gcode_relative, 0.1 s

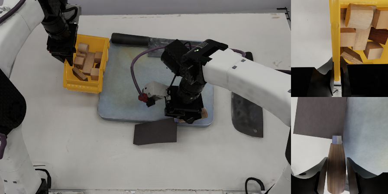R 249 -105 92, -16 18 -97, 99 3 -16, 36. L 415 270 145, 18 5 -98, -5 -100 -6, 10. Camera 1 8 736, 43 3 -90, 1 -100 -3

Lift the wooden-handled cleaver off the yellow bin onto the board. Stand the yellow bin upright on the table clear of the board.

T1 G91 G1 X7.8 Y-3.3 Z0.9 A0.3 B0.6 C0.2 S0.0
T2 G91 G1 X6.2 Y13.6 Z-2.0 A0.0 B0.0 C0.6 S0.0
